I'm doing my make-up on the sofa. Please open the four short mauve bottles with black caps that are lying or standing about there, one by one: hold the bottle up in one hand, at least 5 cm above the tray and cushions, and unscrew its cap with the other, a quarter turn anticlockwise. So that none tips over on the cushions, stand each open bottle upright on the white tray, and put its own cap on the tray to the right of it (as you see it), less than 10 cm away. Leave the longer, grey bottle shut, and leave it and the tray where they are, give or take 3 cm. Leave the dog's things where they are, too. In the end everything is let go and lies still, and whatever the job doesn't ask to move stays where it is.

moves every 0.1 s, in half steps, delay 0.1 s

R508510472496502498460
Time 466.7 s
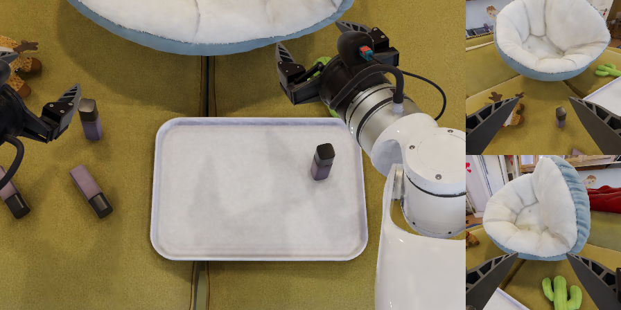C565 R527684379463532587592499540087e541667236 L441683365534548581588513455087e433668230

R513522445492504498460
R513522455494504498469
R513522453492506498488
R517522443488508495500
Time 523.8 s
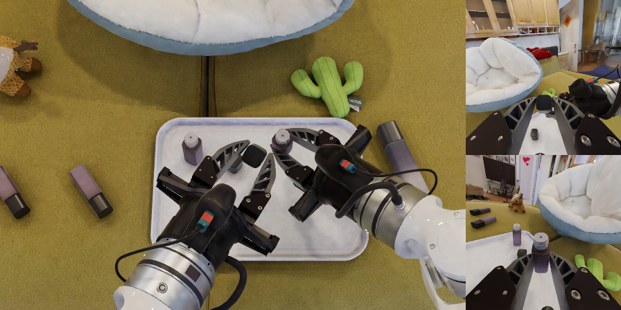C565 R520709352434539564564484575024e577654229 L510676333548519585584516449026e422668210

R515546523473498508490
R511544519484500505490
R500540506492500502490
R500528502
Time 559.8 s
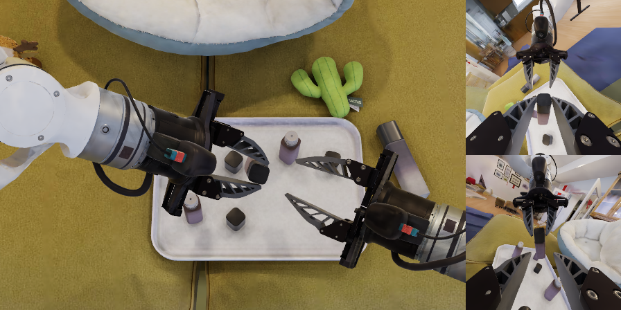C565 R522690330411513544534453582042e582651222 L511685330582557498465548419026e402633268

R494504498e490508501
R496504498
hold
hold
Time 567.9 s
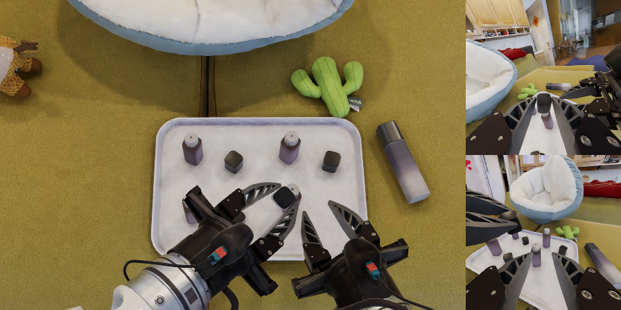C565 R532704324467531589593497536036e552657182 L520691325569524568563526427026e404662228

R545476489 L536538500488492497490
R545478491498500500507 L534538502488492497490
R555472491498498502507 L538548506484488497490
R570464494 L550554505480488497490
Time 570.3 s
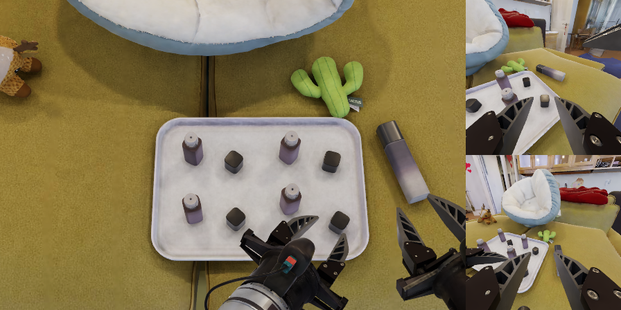C565 R557691321466532589593498536043e562651179 L534708320556541572579500438037e429669220

Re498500498 L493474486e489500489
L495480490e490500491
L493480490500500502506
Re498500498 L496484492500500500506e488498503
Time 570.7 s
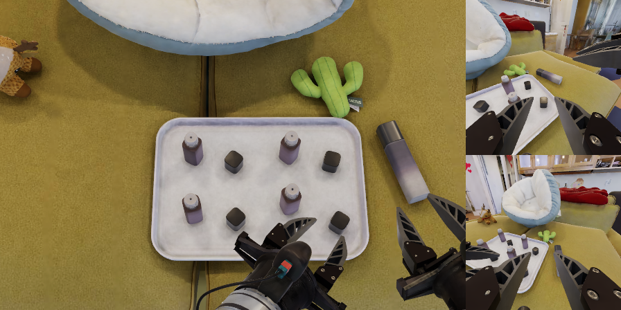C565 R557690321466531589593498536043e562651179 L532701317556541572579501438039e426669218

L498486494
L496484494
L498480496
L498484494
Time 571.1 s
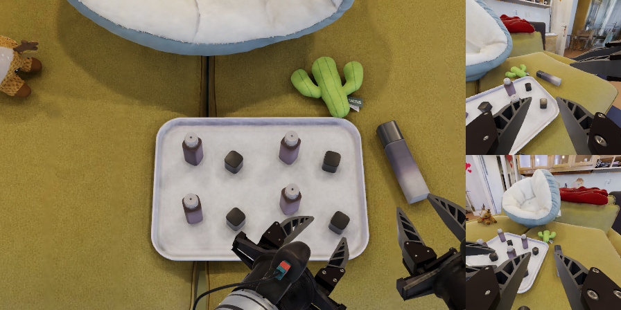C565 R557691321466531589593498536043e562651179 L531697316556541572579500438043e425669218

Re500500498 L498494496e492498506
L498494496
L498488496
L498484496
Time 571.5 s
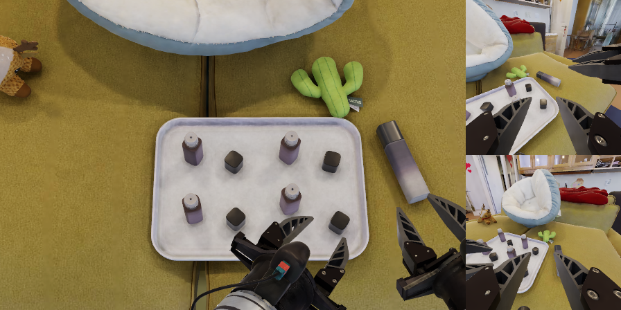C565 R557691321466531589593498536043e562651179 L531696315556541572579500438043e424669218

L498490496
hold
hold
hold
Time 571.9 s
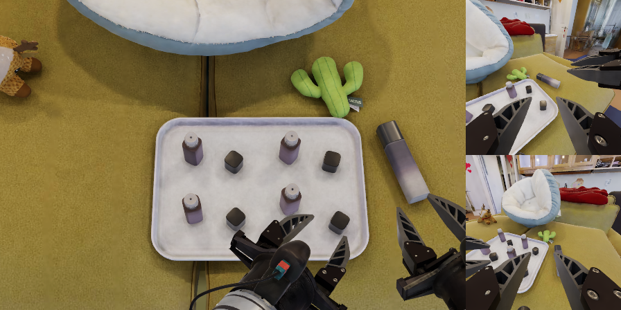C565 R557691321466531589593498536043e562651179 L531694315556541572579500438043e423669218

hold
hold
hold
hold
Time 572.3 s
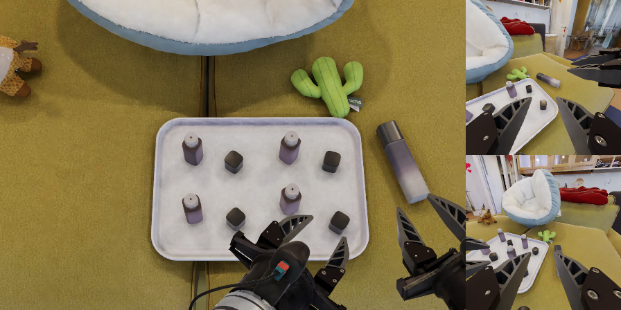C565 R558691321466531589593498536043e562651179 L531694315556541572579500438043e423669218

hold
hold
hold
hold
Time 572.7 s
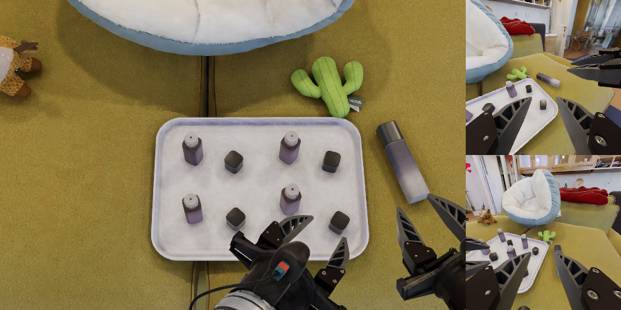C565 R558691321466531589593498536043e562651179 L531694315556541572579500438043e423669218

hold
hold
hold
hold
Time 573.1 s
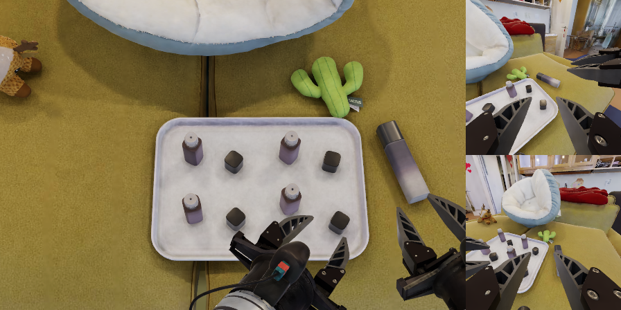C565 R558691321466531589593498536043e562651179 L531694315556541572579500438043e423669218

done
